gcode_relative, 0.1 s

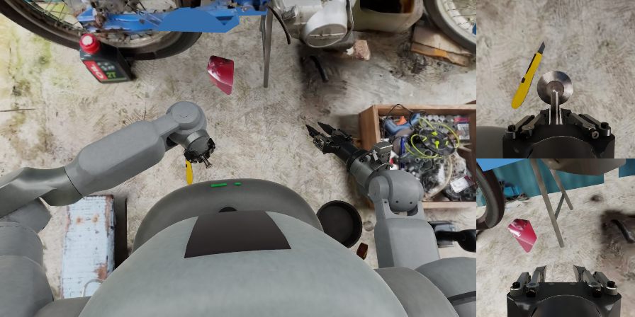R 359 -258 212, 71 37 -60, 25 -93 -28, 42. L 287 75 102, -10 -6 -99, 52 -85 0, 17. Camera 120 10 1000, 18 -5 -98, -3 -100 4

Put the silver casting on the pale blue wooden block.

T1 G91 G1 X1.0 Y9.5 Z-5.4 A1.3 B1.7 C0.0 S42.3
T2 G91 G1 X-4.7 Y6.3 Z2.9 A-0.8 B0.2 C-1.6 S0.0
